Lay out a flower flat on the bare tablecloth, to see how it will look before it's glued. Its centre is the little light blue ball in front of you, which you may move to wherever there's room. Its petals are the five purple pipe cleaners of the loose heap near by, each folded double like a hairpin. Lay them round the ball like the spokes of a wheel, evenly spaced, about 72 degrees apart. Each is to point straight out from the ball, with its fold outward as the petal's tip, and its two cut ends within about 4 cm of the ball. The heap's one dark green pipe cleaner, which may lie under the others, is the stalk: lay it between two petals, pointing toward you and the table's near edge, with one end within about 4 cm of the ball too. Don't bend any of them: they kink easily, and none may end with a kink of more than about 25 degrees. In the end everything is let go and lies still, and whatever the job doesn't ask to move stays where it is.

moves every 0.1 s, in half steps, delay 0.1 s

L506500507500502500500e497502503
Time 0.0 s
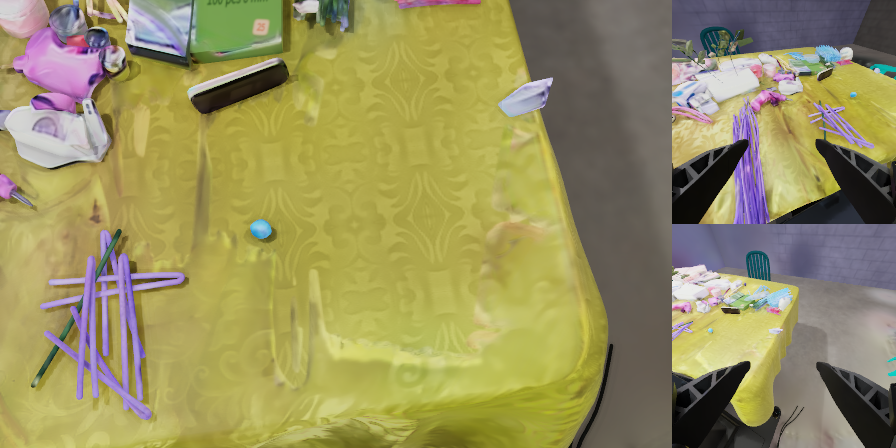C569 R599632299462560571588500547083e596633193 L395663277521558579597500474082e438641172

L522502526501508498500e487506512
L546500553501518496500e474514528
L570498573500526494500e462518543
L590496583500532494500e453520554
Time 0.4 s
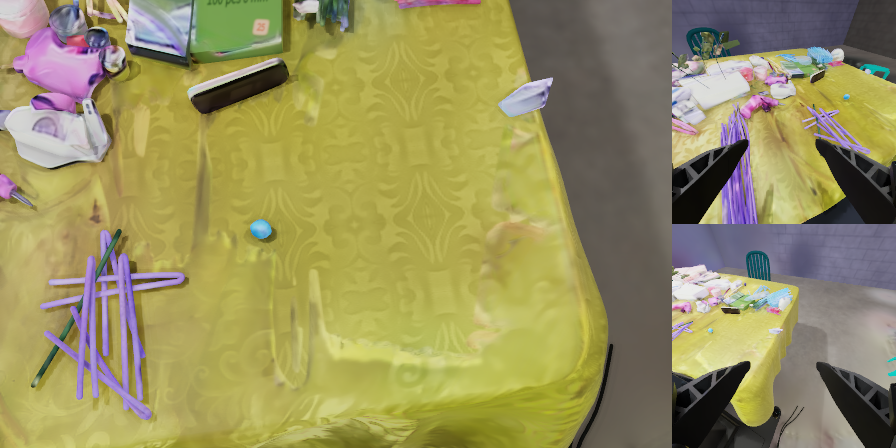C569 R599632299462560571588500547083e596633193 L402663284529557577594499466082e434642176

L605494587497536497500e445518564
L615494584496540500500e438512575
L620492573493544506500e434506581
L615498558489544511500e432496585
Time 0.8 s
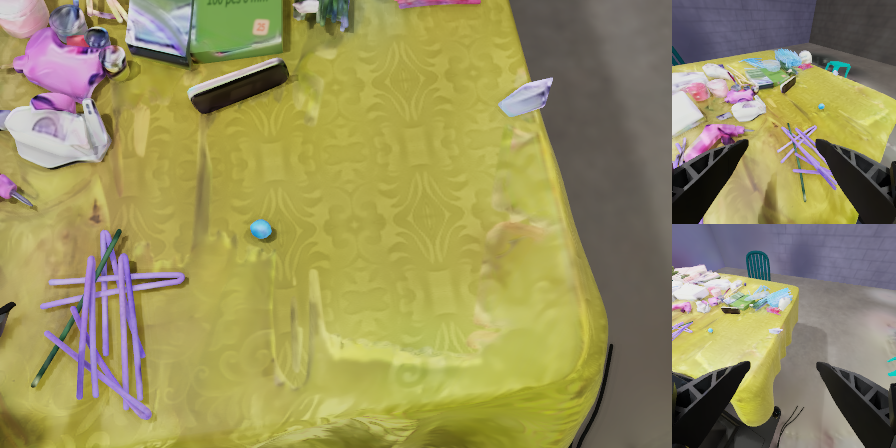C569 R599632299462560571588500547083e596633193 L424662301549559565581496442082e423645189

L605502544488542515500e434486586
L589512526486538520500e435478582
L568520512483534526500e440468575
L547524501482530529500e445462569
